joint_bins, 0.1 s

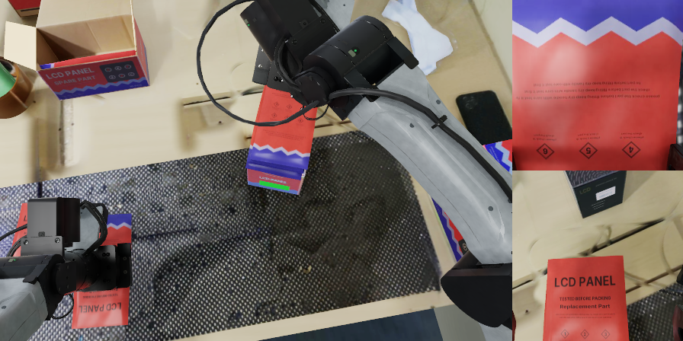R joints 38 133 144 -71 29 48, 478 -45 227, 64 -13 -76, -28 -96 -8, 97. L joints 0 81 35 -29 0 -1, 250 310 15, 24 0 -97, 1 -100 0, 86. Camera 108 56 747, 37 -2 -93, -7 -100 0

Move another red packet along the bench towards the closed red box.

128 128 128 128 128 128 255 129 128 129 127 130 129 178
